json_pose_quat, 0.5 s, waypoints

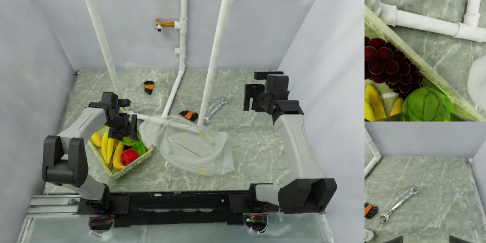R 337 -303 233, 75 1 -66, 2 -100 1, 74. L 263 223 71, 19 -34 -92, -15 -94 32, 74. Camera -177 18 953, 52 -3 -86, -2 -100 3
{"right": {"position": [0.337, -0.303, 0.233], "rotation": [0.000, 0.911, 0.012, 0.413], "gripper": 0.074}, "left": {"position": [0.263, 0.223, 0.071], "rotation": [0.169, 0.978, -0.060, 0.107], "gripper": 0.074}}

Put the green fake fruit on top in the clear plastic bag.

{"right": {"position": [0.336, -0.303, 0.232]}, "left": {"position": [0.270, 0.222, 0.069], "rotation": [0.169, 0.977, -0.053, 0.120]}}
